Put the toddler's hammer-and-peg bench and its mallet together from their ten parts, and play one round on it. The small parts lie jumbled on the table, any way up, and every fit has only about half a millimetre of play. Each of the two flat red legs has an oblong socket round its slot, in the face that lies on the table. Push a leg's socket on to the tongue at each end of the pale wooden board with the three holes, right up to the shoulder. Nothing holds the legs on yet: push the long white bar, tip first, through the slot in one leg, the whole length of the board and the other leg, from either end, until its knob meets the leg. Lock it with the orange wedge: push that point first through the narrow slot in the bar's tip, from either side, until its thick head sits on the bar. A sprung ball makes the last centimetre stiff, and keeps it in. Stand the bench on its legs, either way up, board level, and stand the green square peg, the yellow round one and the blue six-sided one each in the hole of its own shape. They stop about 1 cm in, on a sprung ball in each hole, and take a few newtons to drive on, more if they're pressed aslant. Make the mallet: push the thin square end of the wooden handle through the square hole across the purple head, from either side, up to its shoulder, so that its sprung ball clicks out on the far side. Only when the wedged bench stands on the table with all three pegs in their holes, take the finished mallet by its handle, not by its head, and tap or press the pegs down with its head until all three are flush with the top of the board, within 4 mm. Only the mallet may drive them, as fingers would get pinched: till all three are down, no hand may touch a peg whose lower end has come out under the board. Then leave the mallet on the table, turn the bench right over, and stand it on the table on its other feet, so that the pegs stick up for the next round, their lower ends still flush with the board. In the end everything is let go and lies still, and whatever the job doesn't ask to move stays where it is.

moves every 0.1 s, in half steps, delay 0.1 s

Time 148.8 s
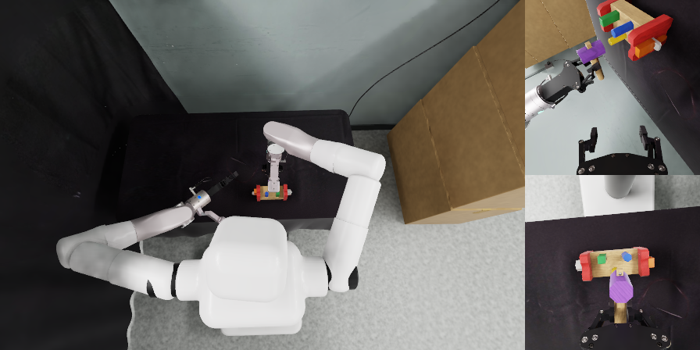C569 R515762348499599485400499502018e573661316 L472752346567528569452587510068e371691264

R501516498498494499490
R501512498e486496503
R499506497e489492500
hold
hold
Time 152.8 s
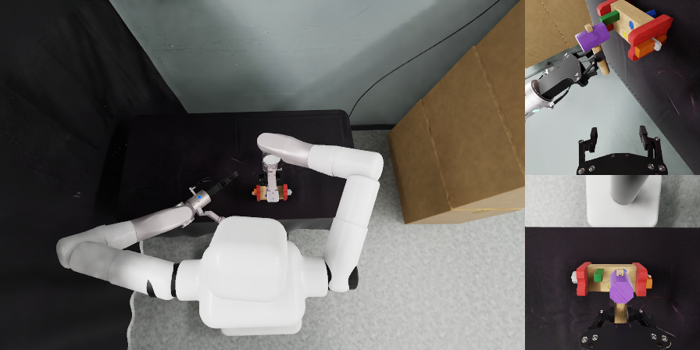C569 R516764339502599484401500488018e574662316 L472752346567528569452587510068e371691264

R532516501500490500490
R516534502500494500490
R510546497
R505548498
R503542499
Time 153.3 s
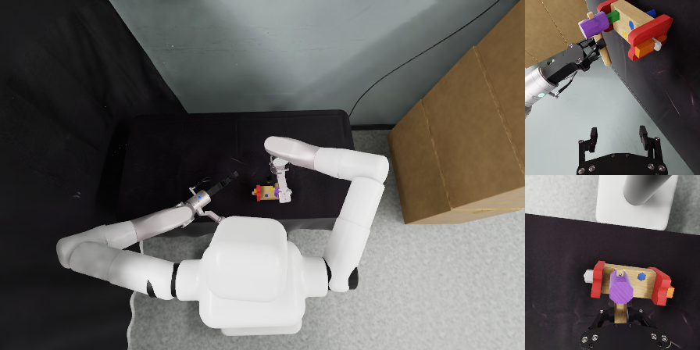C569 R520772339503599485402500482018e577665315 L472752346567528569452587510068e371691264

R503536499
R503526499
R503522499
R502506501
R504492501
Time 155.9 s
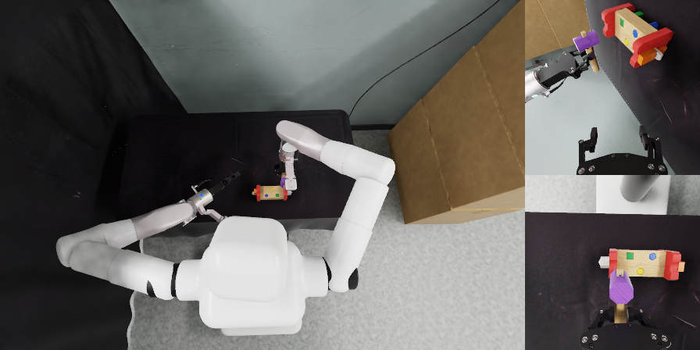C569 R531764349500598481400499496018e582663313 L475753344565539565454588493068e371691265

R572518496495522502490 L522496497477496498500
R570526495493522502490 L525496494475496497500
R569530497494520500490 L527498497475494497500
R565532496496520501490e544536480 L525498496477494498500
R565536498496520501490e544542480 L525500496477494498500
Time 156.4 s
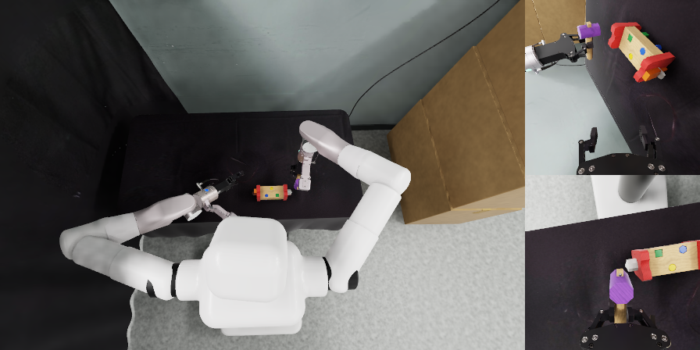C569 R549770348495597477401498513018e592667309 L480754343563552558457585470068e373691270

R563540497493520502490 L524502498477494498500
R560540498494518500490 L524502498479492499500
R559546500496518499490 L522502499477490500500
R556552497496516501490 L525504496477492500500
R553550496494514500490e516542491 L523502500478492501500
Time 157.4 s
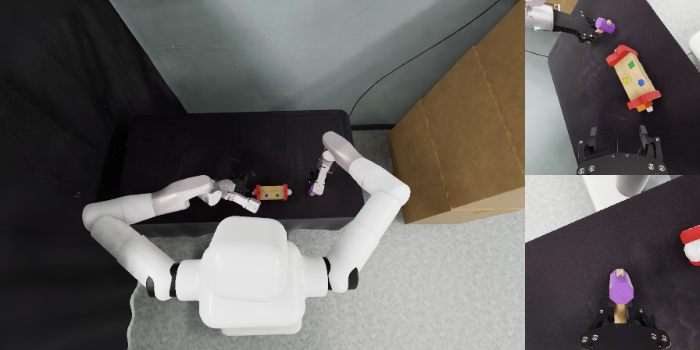C569 R567791347490596472406500533018e598683306 L491759340551578537468557424068e384694290

L537522492466482505500
L537522492468482505500
L534524493468480505500
L535526491469478508500
L534528493469478510500
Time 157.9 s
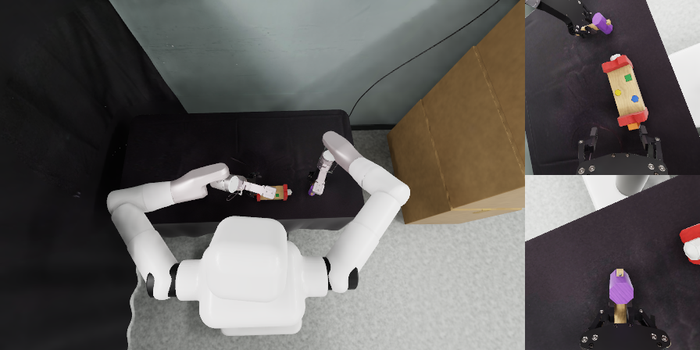C569 R567791347490596473406499533018e598683306 L499765339540589521482530406068e397699301

L535528491471480509500
L529524496478482509500
L522522493481486506500
L519518494485488505500
L515516495487490506500e531496515
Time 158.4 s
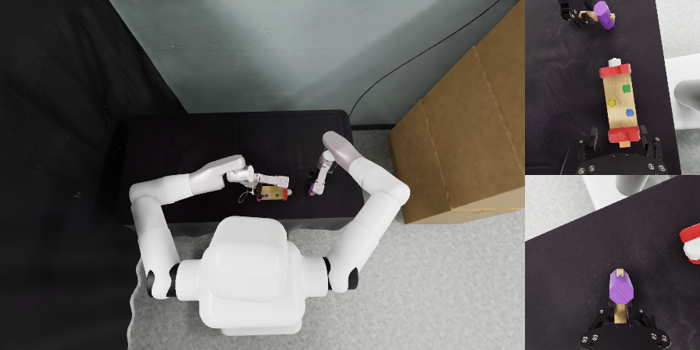C569 R567791348490596473406499533018e598683306 L504771338531595509496510401068e409702308

L515512493490492505500e526492516
L508510501494492506500
L510512497492492504500
L512512496490492503500
L510510497493496502500e517492511
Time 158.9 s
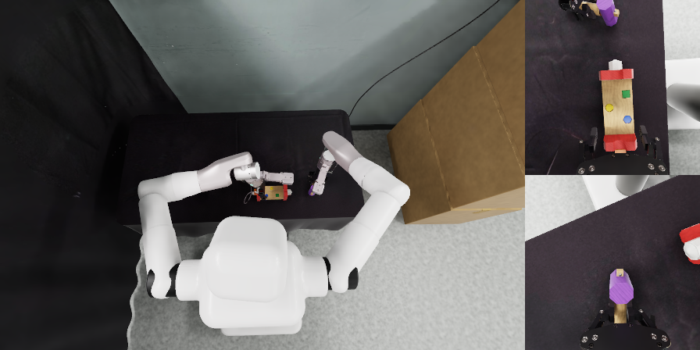C569 R567791348490596473406499533018e598683306 L507774337527596503503502400068e414702310

L505504498e508486507
hold
hold
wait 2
R500500500500500500514 L509526499
R500500500500500500513 L517552500499498502500
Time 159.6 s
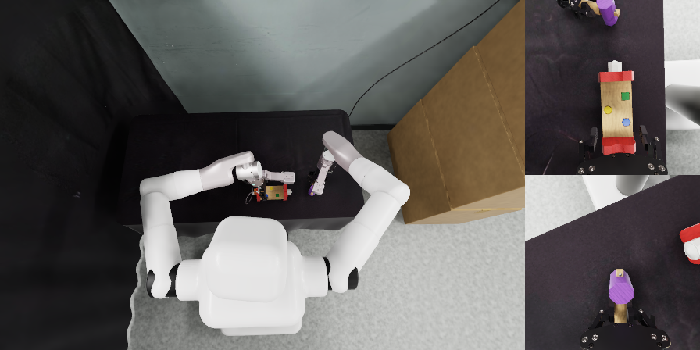C569 R567791348490596473406499533019e598682305 L508776337527596503503502400068e416702311

R501478503500500500511 L515560495
R501456503 L515552495
R504444508 L510538497e513500505
R504444506 L506528494e511492506
R503466503 L501512503
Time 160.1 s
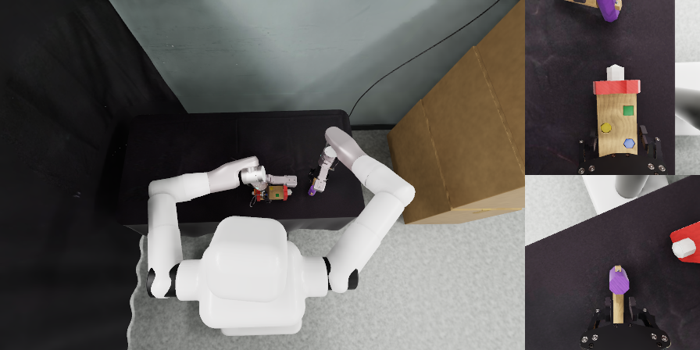C569 R567782349490596473406499533030e600679304 L511787336526597502504501400068e420706311

R503488499 L502506501
R504500495 L502502501500502500460
R503500497 L500500500500502500460
L500500500500500500460
L500500500500500500460
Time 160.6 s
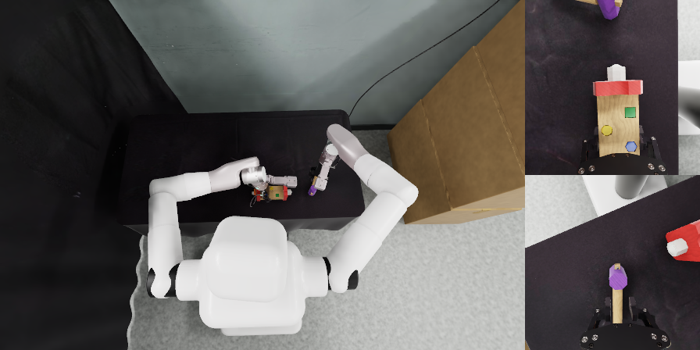C569 R567780349490596473405499533030e600677304 L511788337526597502504501400058e421705312

L500500500500500500460
L500484500
L500470500
L502462501
L501466503e497462509
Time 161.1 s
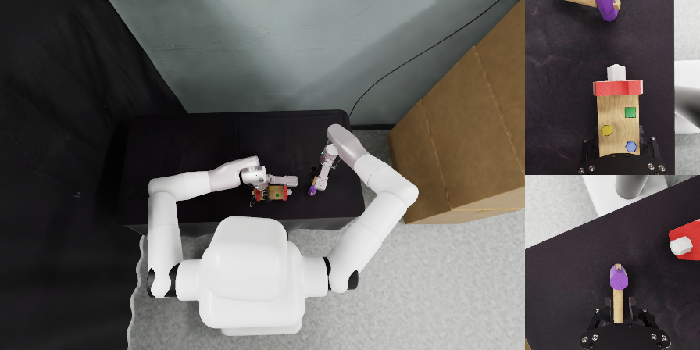C569 R568780348490596473406499533030e600677304 L511784336525597501504501400058e421703312

L501472503e498458512
L498476510
L503480503
L503482499
L503482499e500470506
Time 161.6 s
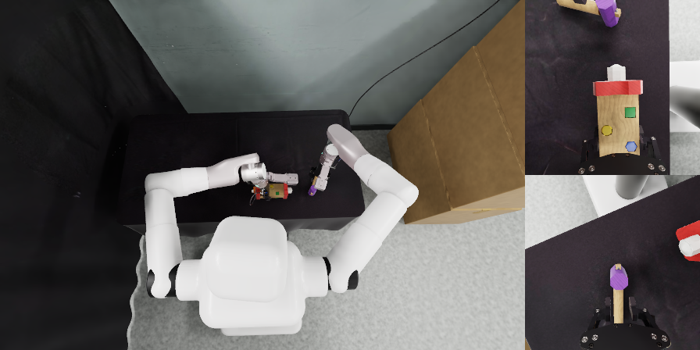C569 R568780348490596473406499533030e600677304 L511779336525597502504501400058e420697314

L502480501e502462507
L499486508
L502492505
hold
hold
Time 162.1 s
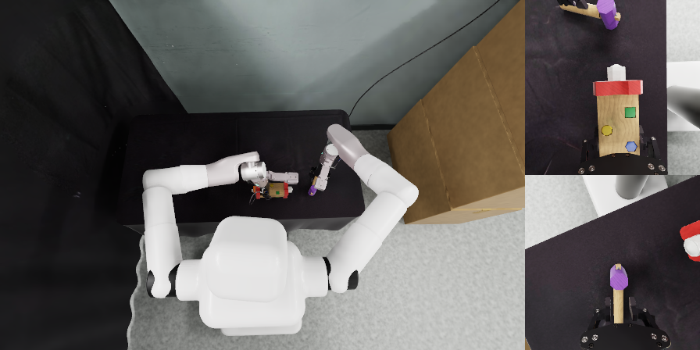C569 R568780348490596473406499533030e601677303 L511777337526597502504501400058e418693314

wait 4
R485494495498512510540 L494494498500500483490
R469488491496522522540 L487490495501500468490
R465484490495526526529 L472490496500498464490
R462484488493526525510 L475490493500498464490
R462486488493526525500 L475490493500498464490
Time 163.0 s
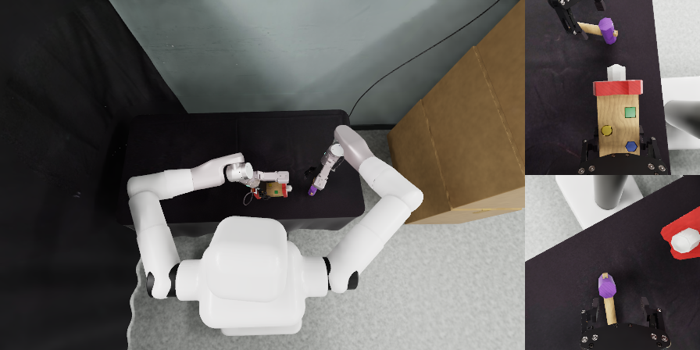C569 R561777346469591472414486549070e604678300 L509774336549587502503501400058e405696307

R462486488493526525500 L476490491500500464490
R464486487491526524500 L476490491498500463490
R462486486490524526500 L477490494498498463490
R464486489490522526500 L475492493500498466490
R464486487489522526500 L475492493500500466490
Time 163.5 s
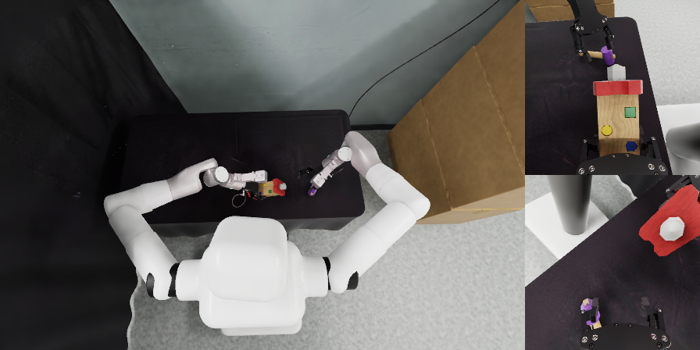C569 R551773343444579475432473569070e609680295 L505770335575566503503501400058e390700295

R462484486487522525500 L477492494500500464490
R462486486486522527500 L474494497500498464490
R464486489486522527500 L475494493498498465490
R464486487484522526500 L477494494498498465490
R464486487484520526500 L476492496500498464490
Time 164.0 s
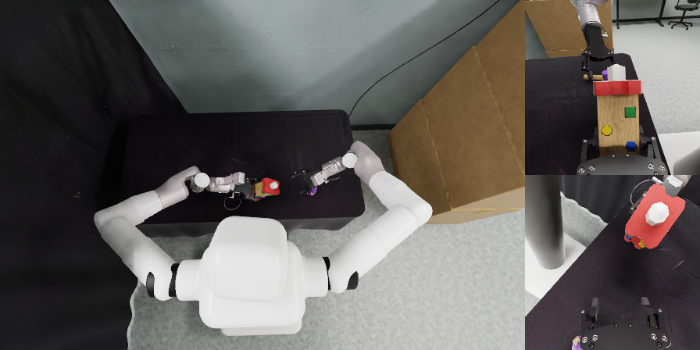C569 R541769340422560480455470584070e611683292 L500766333593537502502501400058e384705286

R465486485484518526500 L476494496500498464490
R465486485483518528500 L476494496498498465490
R462486486483516528500 L479494494498498465490
R464488487482516527500 L489498496499498478490
R462486486482514527500e502534490 L497506497
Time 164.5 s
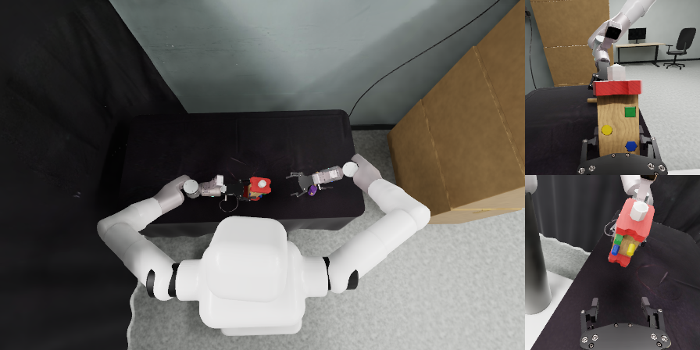C569 R532764337407536487477475594070e612689290 L495763332600509503503501400058e385711282

R463486484482512527500e502538490
R463486484479514529500
R463486484479512529500
R462486482481510529500
R461486484481508529500
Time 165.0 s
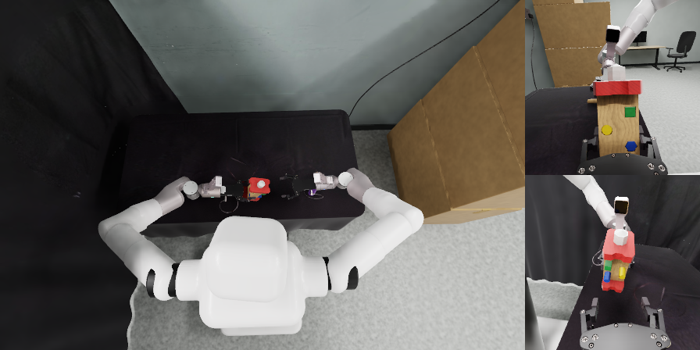C569 R523760334401509495494488599070e611696289 L495763332600509503503501400058e385712282

R466488483482506527500
R478494490488504517500e495534492
R481498495493502508500e498524489
R479496499498502506500
R477496498499502504500
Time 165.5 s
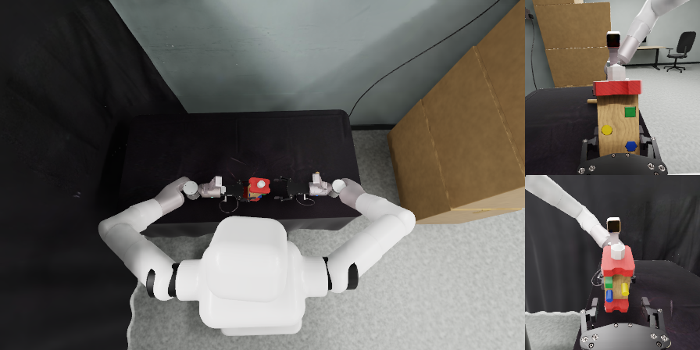C569 R517758332400494498498498600070e610703288 L495763332600509503503501400058e385712282

R482496498499500504500
R484498498499500504500
R484498498499502504500
R483496500499502504500e498516493
R484498496e499516491
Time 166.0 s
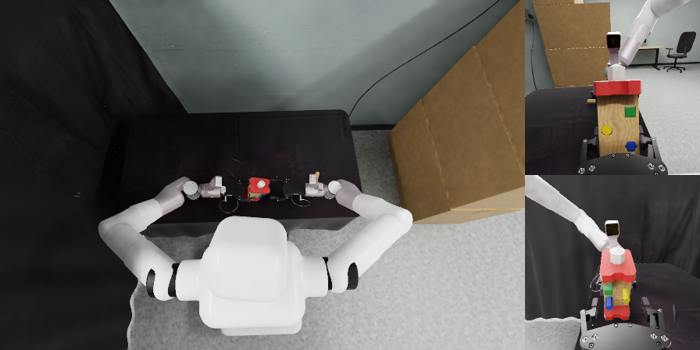C569 R513757331400492499499499600070e609704289 L495763332600509503503501400058e385712282

R492498499
hold
hold
hold
R477498500
R458496500500498500500
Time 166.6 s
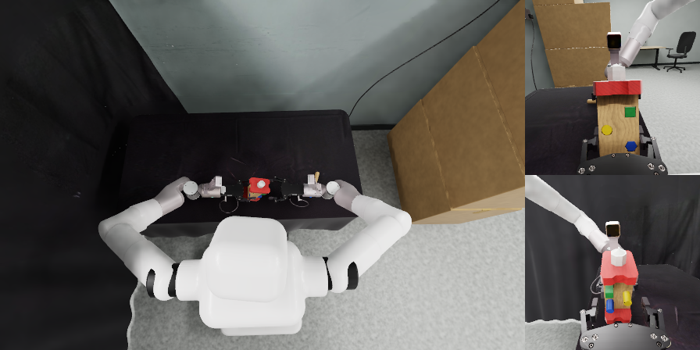C569 R511757332400492500500499600070e608706288 L495763332600509503503501400058e385712282

R456492497
R465496498
R471498498
R475498497
R480498497e497512497
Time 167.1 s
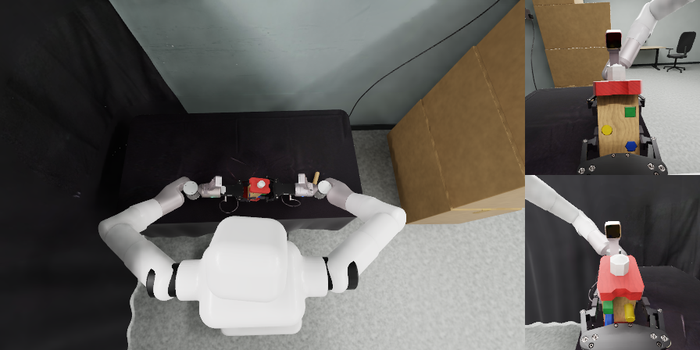C569 R502756331400491499499499600070e606707291 L495763332600509503503501400058e385712282

R484498498e498512495
R485496501
R485498501
R485498499
R490498498
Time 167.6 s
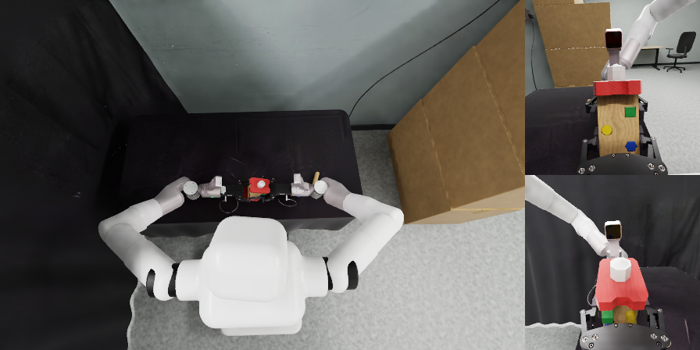C569 R498756331400491498498499600070e605709291 L495763332600509503503501400058e385712282

R492498499
R496498501500500500460
R498498499500500500460
R500498500500500500460
R500500500500500500460
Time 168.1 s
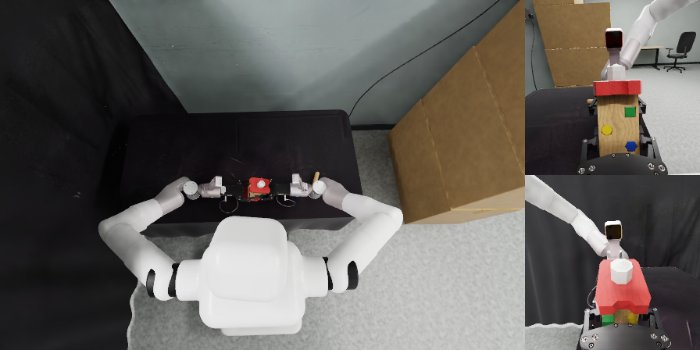C569 R497756331400491498498500600058e605709291 L495763332600509503503501400058e385712282

R500500500500500500460
R500500500500500500460
hold
R500500500
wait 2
L500500500500500500514
L500500500500500500514
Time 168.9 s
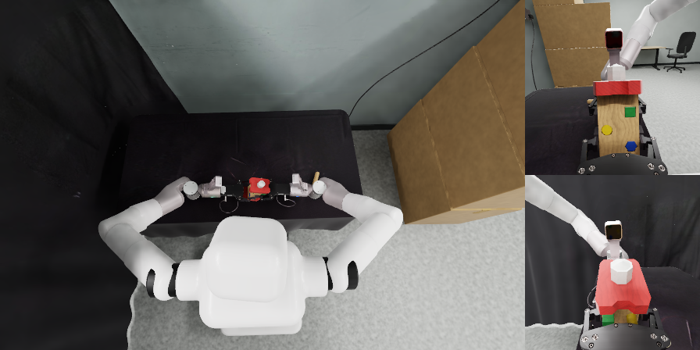C569 R497756331400491498498500600058e605709291 L495763332600508503503501400058e385712282

L500500500499500502512
hold
L498504499
L496504501
L497504501
L468500499
